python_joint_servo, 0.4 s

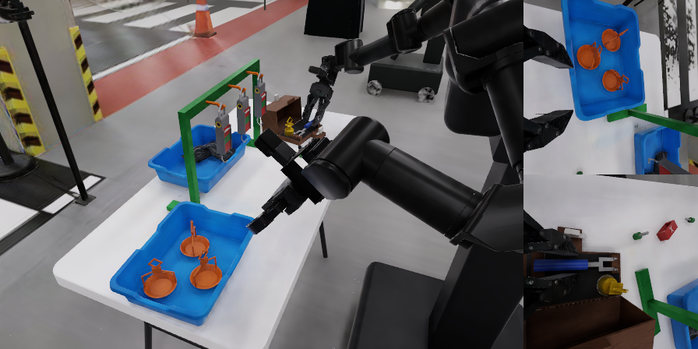R joints -44 -46 57 -32 -16 -23 67, 466 -397 49, 13 55 -83, 97 -24 0, 30. L joints 28 46 24 -133 73 62 26, 370 352 162, 60 -6 -80, -9 -100 1, 66. Camera 114 933 721, 32 -76 -57, -92 -39 0
right.servo_j([-0.773, -0.805, 0.999, -0.553, -0.280, -0.395, 1.176])
right.gripper.move(0.030)
left.servo_j([0.494, 0.805, 0.415, -2.318, 1.278, 1.086, 0.455])
left.gripper.move(0.066)

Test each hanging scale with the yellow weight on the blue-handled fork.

right.servo_j([-0.786, -0.778, 1.002, -0.501, -0.271, -0.418, 1.179])
right.gripper.move(0.000)
